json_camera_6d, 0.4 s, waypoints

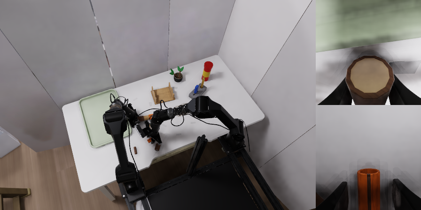R -44 204 1375, -20 63 75, -53 -71 45, 42. L -127 91 1446, 45 39 80, -21 -83 52, 34. Camera 1292, -1 -53 -85
{"right": {"position": [-0.044, 0.204, 1.375], "rotation": [-0.822, 0.313, -0.476, -0.534, -0.715, 0.452], "gripper": 0.042}, "left": {"position": [-0.127, 0.091, 1.446], "rotation": [-0.868, 0.406, 0.287, -0.214, -0.827, 0.520], "gripper": 0.034}}

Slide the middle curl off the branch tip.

{"right": {"position": [-0.022, 0.153, 1.352], "rotation": [-0.851, 0.277, -0.447, -0.485, -0.739, 0.468], "gripper": 0.043}, "left": {"position": [-0.127, 0.091, 1.446], "rotation": [-0.867, 0.407, 0.286, -0.216, -0.826, 0.521], "gripper": 0.023}}
